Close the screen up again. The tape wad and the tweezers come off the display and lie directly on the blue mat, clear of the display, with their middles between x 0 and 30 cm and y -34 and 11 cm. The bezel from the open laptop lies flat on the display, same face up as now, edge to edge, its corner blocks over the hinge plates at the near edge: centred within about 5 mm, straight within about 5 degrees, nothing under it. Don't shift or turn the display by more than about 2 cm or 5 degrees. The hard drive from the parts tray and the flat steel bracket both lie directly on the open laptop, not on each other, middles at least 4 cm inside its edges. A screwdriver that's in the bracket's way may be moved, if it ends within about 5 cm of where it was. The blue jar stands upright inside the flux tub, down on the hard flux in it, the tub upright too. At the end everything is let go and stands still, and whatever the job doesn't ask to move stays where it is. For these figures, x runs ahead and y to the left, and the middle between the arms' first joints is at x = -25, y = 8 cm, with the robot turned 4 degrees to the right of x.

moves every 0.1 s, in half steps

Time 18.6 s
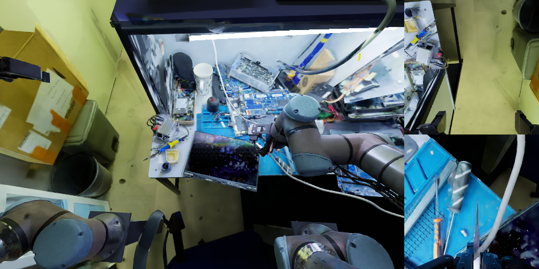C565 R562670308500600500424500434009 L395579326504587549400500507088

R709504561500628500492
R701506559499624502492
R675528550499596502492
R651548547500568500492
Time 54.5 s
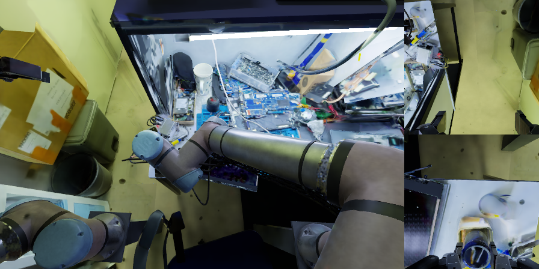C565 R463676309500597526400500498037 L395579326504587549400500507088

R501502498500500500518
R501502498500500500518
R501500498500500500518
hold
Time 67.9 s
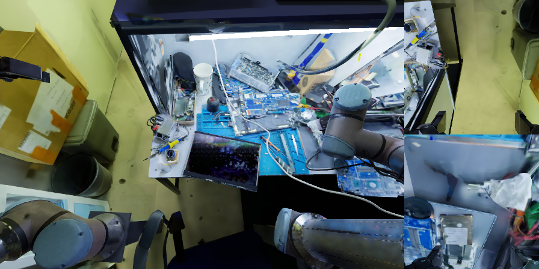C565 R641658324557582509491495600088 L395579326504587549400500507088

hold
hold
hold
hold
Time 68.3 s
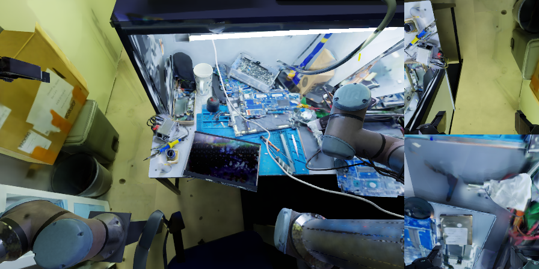C565 R641657324557582509491496600088 L395579326504587549400500507088

hold
hold
hold
hold
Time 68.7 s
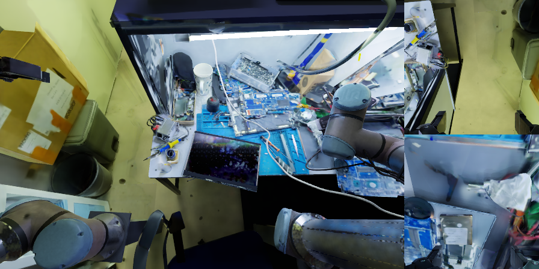C565 R641657324557582509491496600088 L395579326504587549400500507088

hold
hold
hold
hold
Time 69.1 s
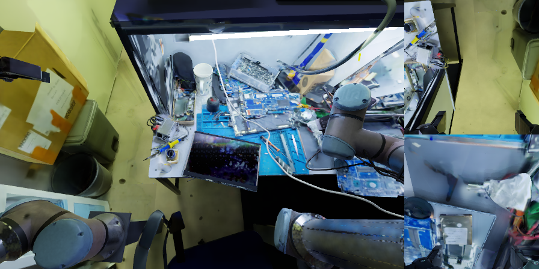C565 R641657324557582509491495600088 L395579326504587549400500507088

done
